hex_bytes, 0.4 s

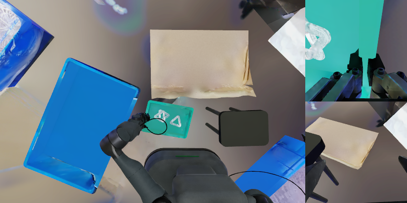R 858 1073 -255, -38 57 73, 89 0 45, 101. L 7 1576 -246, 27 96 9, -94 24 22, 6. Camera 1615, 3 99 -10, 100 -3 0

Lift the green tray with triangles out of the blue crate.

8008008008008008000008048027FE800800800FFF
